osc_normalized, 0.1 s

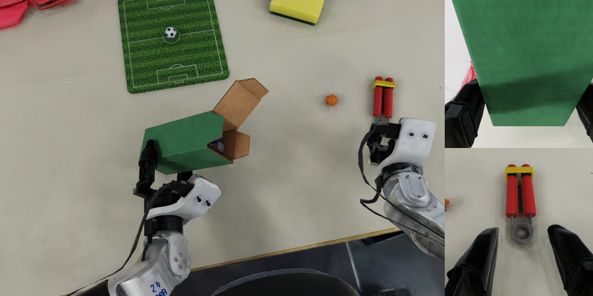R 314 -307 29, 84 -30 -45, -34 -94 -1, 44. L 327 70 68, 97 -15 -17, -23 -57 -79, 64. Camera 103 28 672, 34 -7 -94, -20 -98 0

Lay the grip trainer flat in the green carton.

[0.015, -0.002, -0.016, 0.000, 0.000, 0.000, -0.07, 0.000, 0.000, 0.000, 0.000, 0.000, 0.000, 0.44]
